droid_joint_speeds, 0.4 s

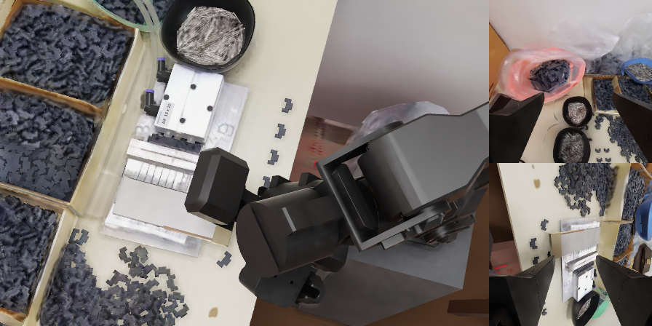R joints 39 44 27 -41 23 -58, 199 -148 87, 62 0 -78, 78 0 62, 52. L joints -1 71 74 -43 1 -1, 358 213 279, 77 -2 -64, -1 -100 2, 86. Camera 143 -2 756, 8 -29 -95, -96 -26 -1

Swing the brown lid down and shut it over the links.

done
